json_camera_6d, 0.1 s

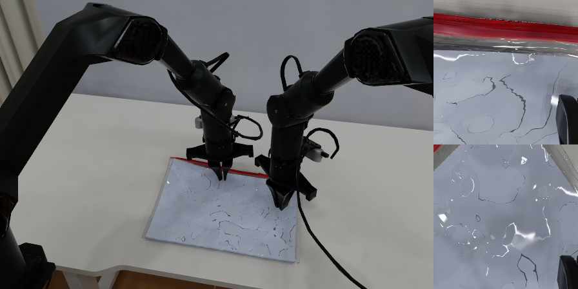R 136 119 792, 3 81 59, 65 43 -63, 2. L 12 67 874, 8 72 69, 100 -4 -8, 0. Camera 635, 0 -78 -62
{"right": {"position": [0.136, 0.119, 0.792], "rotation": [0.760, -0.404, 0.510, 0.650, 0.433, -0.625], "gripper": 0.002}, "left": {"position": [0.012, 0.067, 0.874], "rotation": [0.027, -0.696, 0.718, 0.996, -0.039, -0.076], "gripper": 0.000}}

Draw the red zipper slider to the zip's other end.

{"right": {"position": [0.153, 0.099, 0.805], "rotation": [0.668, -0.482, 0.567, 0.744, 0.403, -0.533], "gripper": 0.012}, "left": {"position": [-0.010, 0.062, 0.851], "rotation": [0.010, -0.669, 0.743, 0.999, -0.028, -0.038], "gripper": 0.000}}
